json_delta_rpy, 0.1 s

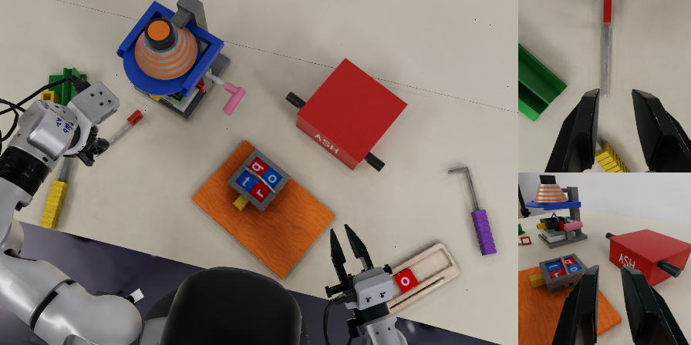R 206 -126 117, 85 52 0, 52 -85 1, 18. L 281 284 66, 22 -13 -97, -54 -84 -1, 26. Camera 85 -28 911, 23 5 -97, 21 -98 0

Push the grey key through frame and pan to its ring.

{"right": {"grip": 0.23}, "left": {"position": {"x": 0.2, "y": 0.4, "z": -2.7}, "grip": 0.33}}
